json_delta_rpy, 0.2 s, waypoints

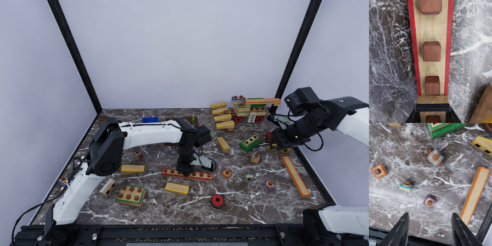R 240 -330 197, 38 11 -92, 26 -97 0, 43. L 237 2 34, 2 -2 -100, -99 14 -2, 30. Camera -179 3 660, 76 1 -65, 0 -100 -1

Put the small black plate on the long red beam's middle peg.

{"right": {"position": {"x": 0.6, "y": 0.8, "z": 2.2}, "rotation": {"roll": 0.3, "pitch": -0.6, "yaw": 0.3}}, "left": {"position": {"x": -0.7, "y": 2.5, "z": -1.1}, "rotation": {"roll": 0.6, "pitch": 0.4, "yaw": 0.2}, "grip": 0.00}}
